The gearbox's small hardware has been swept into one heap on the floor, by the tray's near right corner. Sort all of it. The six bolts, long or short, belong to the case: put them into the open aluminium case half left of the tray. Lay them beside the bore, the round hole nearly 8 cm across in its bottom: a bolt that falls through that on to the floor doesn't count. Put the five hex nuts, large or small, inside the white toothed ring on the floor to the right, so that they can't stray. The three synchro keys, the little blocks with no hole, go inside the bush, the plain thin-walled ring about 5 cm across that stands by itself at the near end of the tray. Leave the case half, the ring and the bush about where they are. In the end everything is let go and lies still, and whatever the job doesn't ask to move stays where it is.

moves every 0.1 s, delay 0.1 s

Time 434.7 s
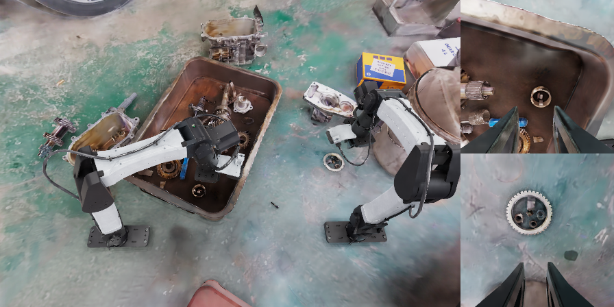C562 R604701363501600501478499597022 L490690329513599501484503401033

R500503497 L575523481507522496500
L573529483507523496500
L567536484507523496500
L563539486507523496500
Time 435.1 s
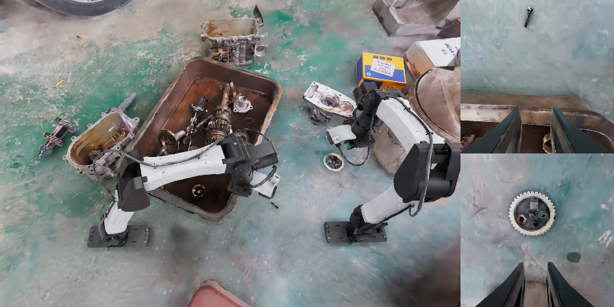C562 R604701362501600499478501597022 L516699321517598502462508408030

L554537487507521497500
L548534489507519497500
L537529494506514498500
L528527498505510498500
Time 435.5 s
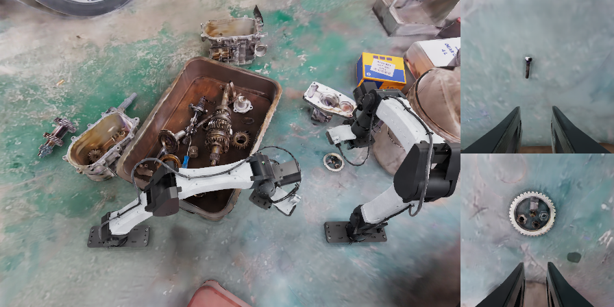C562 R604701362501600499478501597022 L533713317519598502444513418030

L517520501504506499500
L512515502503503499500
L509506502502502498500
L509502501502502498500
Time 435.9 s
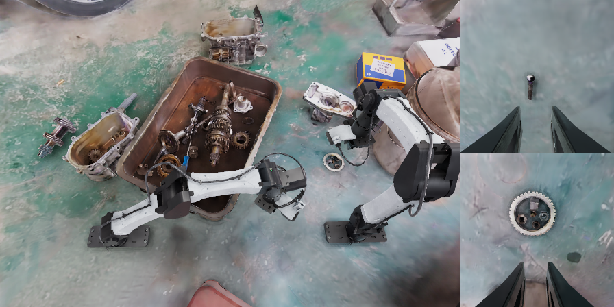C562 R604701362501600499478501597022 L537720316518598503440514421030

L507500501502502498500
L506501501
L505502500
L505502500
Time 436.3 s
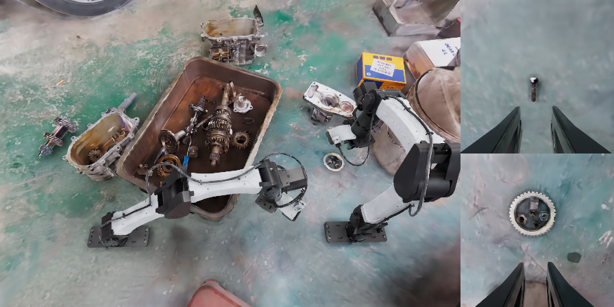C562 R605701362501600499478501597022 L537720317519598503440515422030

L504502500
L503502500
L502501500
hold
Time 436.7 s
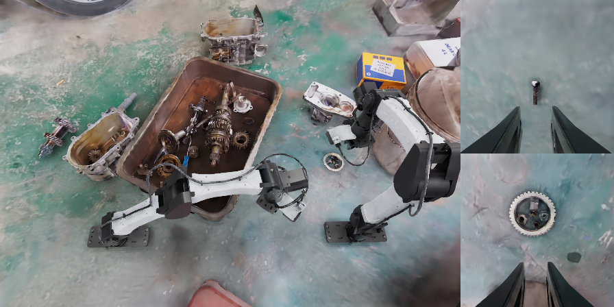C562 R605701362501600499478501597022 L538720317520598504439516422030

hold
hold
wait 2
L502506499500502500494
L504514499499504500494
